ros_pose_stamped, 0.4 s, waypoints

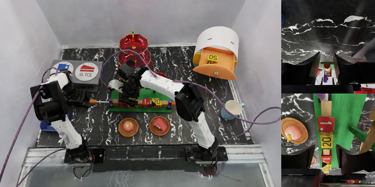R 278 67 83, 1 36 -93, 100 -5 -1, 66. L 295 334 19, -4 -12 -99, 100 -5 -4, 36. Camera -189 3 940, 51 1 -86, -1 -100 -2
right_pose: {position: {x: 0.2782, y: 0.0673, z: 0.0831}, orientation: {x: -0.714, y: -0.676, z: -0.130, w: 0.131}}
right_gripper: {position: 0.0655}
left_pose: {position: {x: 0.2945, y: 0.3345, z: 0.0194}, orientation: {x: 0.724, y: 0.687, z: -0.056, w: 0.027}}
left_gripper: {position: 0.0363}

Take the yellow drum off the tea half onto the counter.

right_pose: {position: {x: 0.2814, y: 0.0646, z: 0.0853}, orientation: {x: -0.711, y: -0.675, z: -0.142, w: 0.138}}
left_pose: {position: {x: 0.2938, y: 0.3340, z: 0.0182}, orientation: {x: 0.724, y: 0.687, z: -0.061, w: 0.026}}
left_gripper: {position: 0.0270}
